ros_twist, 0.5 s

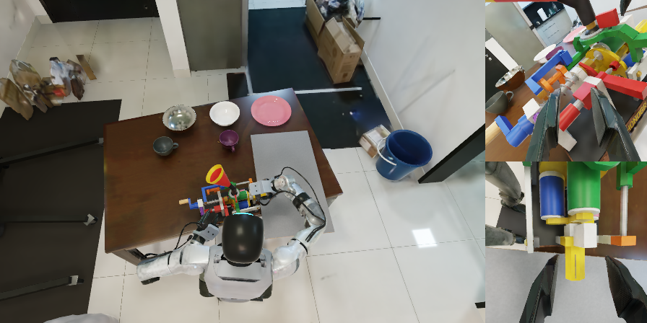R 334 -59 125, 10 56 -82, 93 24 28, 49. L 222 127 131, 93 -35 -2, -31 -80 -50, 30. Camera -181 -16 1235, 51 3 -86, 7 -100 0

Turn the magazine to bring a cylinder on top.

right_twist: {linear: {x: 0.004, y: -0.010, z: -0.008}, angular: {x: -0.17, y: -0.02, z: 0.06}}
right_gripper: {position: 0.049}
left_twist: {linear: {x: 0.000, y: 0.000, z: 0.000}, angular: {x: 0.00, y: 0.00, z: 0.00}}
left_gripper: {position: 0.030}
